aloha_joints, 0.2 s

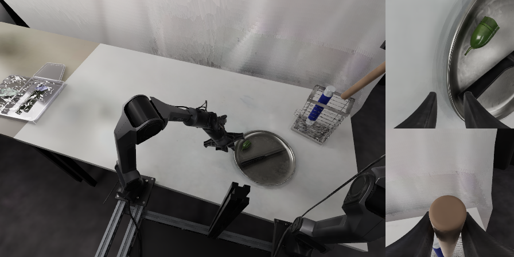R joints -14 88 -116 10 58 -3, 422 -371 506, 91 -10 -40, -14 -99 -7, 26. L joints -37 103 -55 -43 26 -19, 256 -13 69, 13 -49 -86, 21 -84 51, 25. Camera -183 20 833, 53 16 -83, 30 -95 1
[-0.642, 1.792, -0.963, -0.754, 0.451, -0.340, 0.25, -0.241, 1.538, -2.028, 0.172, 1.006, -0.049, 0.26]

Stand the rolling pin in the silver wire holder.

[-0.651, 1.852, -0.973, -0.826, 0.411, -0.258, 0.24, -0.240, 1.557, -1.978, 0.179, 0.986, -0.071, 0.00]
